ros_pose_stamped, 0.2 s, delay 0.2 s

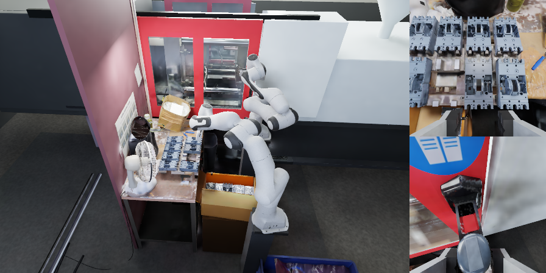R 50 -582 466, -13 -48 -87, -97 26 0, 31. L 455 -122 225, 23 -3 -97, 0 -100 3, 39. Camera 306 1344 1460, 5 -76 -64, -100 -7 0
right_pose: {position: {x: 0.0505, y: -0.5816, z: 0.4659}, orientation: {x: 0.586, y: -0.767, z: 0.158, w: 0.206}}
right_gripper: {position: 0.0308}
left_pose: {position: {x: 0.4552, y: -0.1218, z: 0.2255}, orientation: {x: 0.993, y: 0.002, z: 0.117, w: 0.014}}
left_gripper: {position: 0.0390}

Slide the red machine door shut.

right_pose: {position: {x: 0.0192, y: -0.5877, z: 0.4649}, orientation: {x: 0.553, y: -0.791, z: 0.151, w: 0.214}}
right_gripper: {position: 0.0176}
left_pose: {position: {x: 0.4581, y: -0.1259, z: 0.2239}, orientation: {x: 0.993, y: 0.003, z: 0.117, w: 0.017}}
left_gripper: {position: 0.0403}
